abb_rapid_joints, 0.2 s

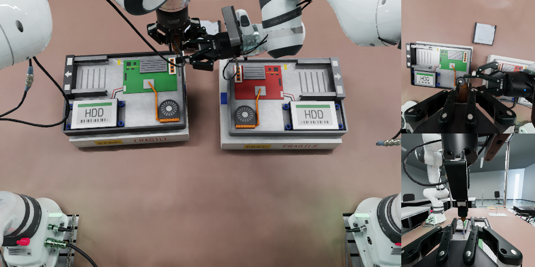R joints 8 34 34 -108 99 122 -143, 435 85 280, -17 98 -4, 99 17 0, 40. L joints -61 12 16 -99 -2 110 -54, 433 89 318, -1 1 -100, 17 -99 -1, 24. Camera -95 19 1042, 35 0 -94, 0 -100 0
T_ROB_R: MoveAbsJ [8.4,34.1,33.6,-108.2,99.1,122.0,-143.2], vmax, fine, tool0;
T_ROB_R: g_MoveTo 39.5;
T_ROB_L: MoveAbsJ [-61.2,11.7,15.9,-99.4,-1.8,110.1,-54.0], vmax, fine, tool0;
T_ROB_L: g_MoveTo 23.9;

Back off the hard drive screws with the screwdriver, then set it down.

T_ROB_R: MoveAbsJ [8.5,34.1,33.5,-108.4,99.0,122.1,-143.1], vmax, fine, tool0;
T_ROB_R: g_MoveTo 39.9;
T_ROB_L: MoveAbsJ [-61.2,11.7,16.0,-99.0,-1.4,109.6,-54.2], vmax, fine, tool0;
T_ROB_L: g_MoveTo 0.0;
